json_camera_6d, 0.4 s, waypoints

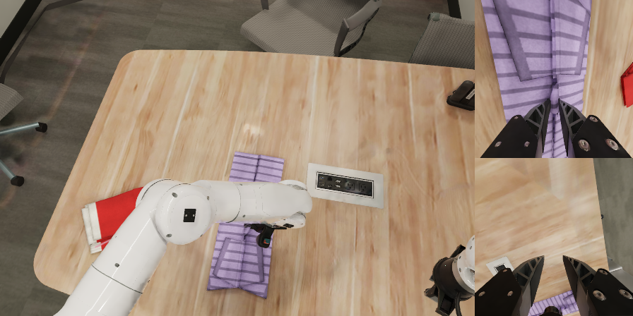R 421 277 778, 0 46 89, -53 75 -39, 33. L 35 198 1043, -37 37 85, -91 -31 -26, 11. Camera 1054, 0 -46 -89
{"right": {"position": [0.421, 0.277, 0.778], "rotation": [0.846, 0.473, -0.246, -0.533, 0.748, -0.395], "gripper": 0.033}, "left": {"position": [0.035, 0.198, 1.043], "rotation": [-0.171, 0.875, -0.453, -0.914, -0.313, -0.260], "gripper": 0.011}}

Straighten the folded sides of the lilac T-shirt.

{"right": {"position": [0.421, 0.277, 0.778], "rotation": [0.846, 0.473, -0.246, -0.533, 0.748, -0.394], "gripper": 0.034}, "left": {"position": [0.038, 0.206, 1.048], "rotation": [-0.170, 0.874, -0.456, -0.915, -0.312, -0.257], "gripper": 0.030}}
